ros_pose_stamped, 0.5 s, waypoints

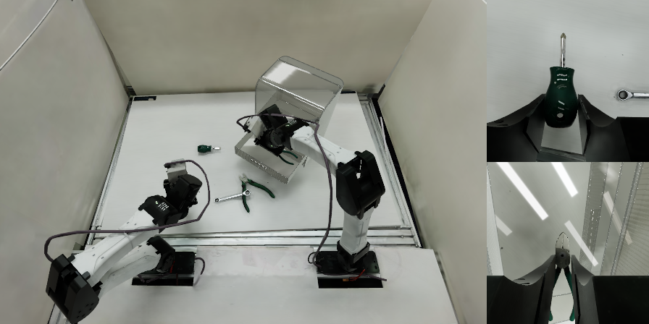R 389 -75 121, 46 23 -86, 80 -52 29, 17. L 211 243 111, 75 18 -64, 23 -97 -1, 34. Camera -184 13 956, 53 2 -85, 0 -100 -3
right_pose: {position: {x: 0.3887, y: -0.0753, z: 0.1214}, orientation: {x: 0.830, y: 0.490, z: 0.266, w: 0.019}}
right_gripper: {position: 0.0170}
left_pose: {position: {x: 0.2108, y: 0.2432, z: 0.1108}, orientation: {x: -0.900, y: -0.101, z: -0.420, w: 0.051}}
left_gripper: {position: 0.0341}

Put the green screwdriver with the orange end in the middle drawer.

right_pose: {position: {x: 0.4114, y: -0.0793, z: 0.0912}, orientation: {x: 0.830, y: 0.468, z: 0.301, w: 0.035}}
right_gripper: {position: 0.0000}
left_pose: {position: {x: 0.2109, y: 0.2435, z: 0.1109}, orientation: {x: -0.900, y: -0.101, z: -0.420, w: 0.051}}
left_gripper: {position: 0.0000}
